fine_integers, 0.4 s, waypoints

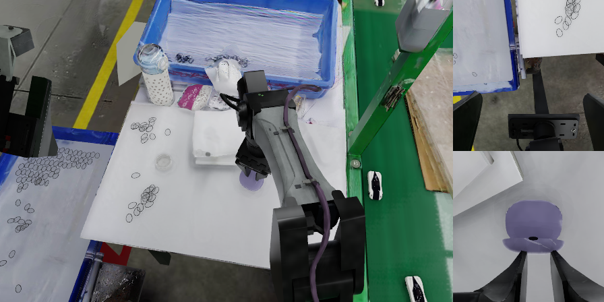R 425 -57 62, 19 -6 -98, -27 -96 1, 20. L 269 274 319, 47 -1 -88, 0 -100 1, 87. Camera 91 -73 728, 49 12 -87, 23 -97 0
42534,-5747,6180,30656,-4211,3033,1970,26919,27425,31950,30363,56,7545,8700

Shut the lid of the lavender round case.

43306,-5649,3319,30661,-4303,2929,1813,26912,27421,31961,30360,52,7549,8700
